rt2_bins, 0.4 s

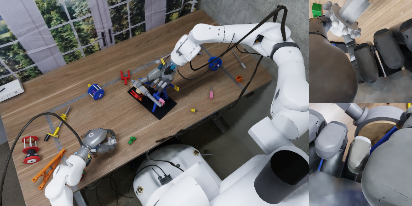R 479 32 243, -19 91 -37, -9 36 93, 77, tips -69 -111 238, -70 -206 237, -24 -130 145, -1 -129 144, 15 -132 138. L 400 247 71, -14 -42 -90, 94 -35 1, 20, tips -53 154 220, -54 183 220, -26 152 124, -7 162 127, 13 158 114. Camera -15 290 1093, 42 -27 -87, -54 -84 0

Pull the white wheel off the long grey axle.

0 128 128 128 128 128 128 160 128 128 128 128 128 128 128 128 128 128 128 128 128 128 128 130 130 119 129 129 130 254 128 128 128 128 128 128 128 128 128 128 128 128 128 128 128
